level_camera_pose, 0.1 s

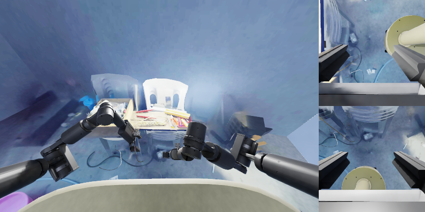R 96 613 285, 0 91 41, 100 0 1, 78. L -132 624 361, 34 94 1, 2 1 -100, 78. Base. Camera 818, 0 63 78, 100 0 0
R524653321500591541600500501078 L467656340534594501502501400078 B500500500

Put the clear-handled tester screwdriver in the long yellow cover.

B510500500
